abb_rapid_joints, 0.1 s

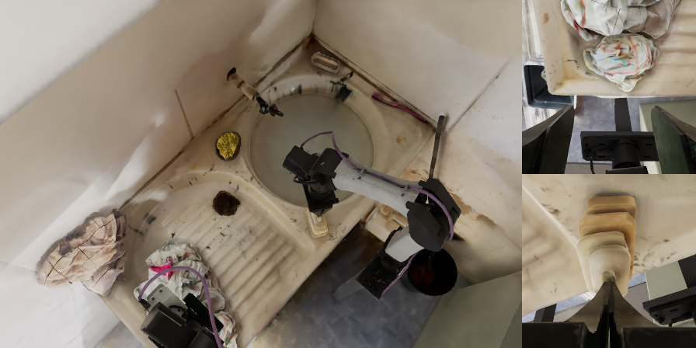R joints 8 89 64 -65 1 42, 235 -178 93, 1 -2 -100, -56 -83 1, 0. L joints 9 72 77 -71 3 9, 241 262 215, 40 1 -92, 0 -100 -1, 66. Camera 122 173 1214, 25 -27 -93, -73 -68 0
T_ROB_R: MoveAbsJ [7.8,88.9,64.4,-64.7,1.5,41.9], vmax, fine, tool0;
T_ROB_R: g_MoveTo 0.0;
T_ROB_L: MoveAbsJ [9.0,72.2,77.0,-71.4,3.5,8.7], vmax, fine, tool0;
T_ROB_L: g_MoveTo 66.1;

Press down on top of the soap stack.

T_ROB_R: MoveAbsJ [7.8,89.0,64.7,-67.0,2.1,42.4], vmax, fine, tool0;
T_ROB_L: g_MoveTo 65.9;
